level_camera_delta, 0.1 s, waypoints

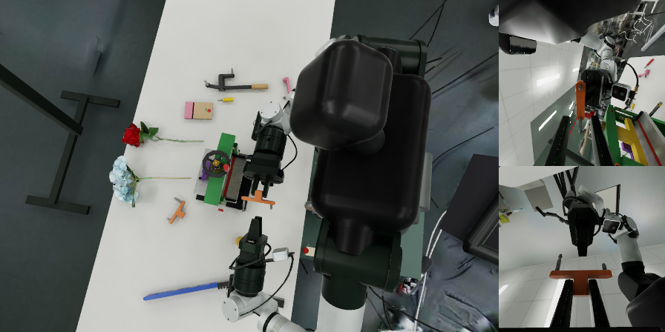R 31 909 134, -23 -20 -95, 96 -20 -19, 20. L 20 932 50, 13 -30 94, 25 93 26, 27. Camera 1250, 0 97 22, 100 0 0

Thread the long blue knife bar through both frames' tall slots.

R500500500500500500480 L494522482482495505516
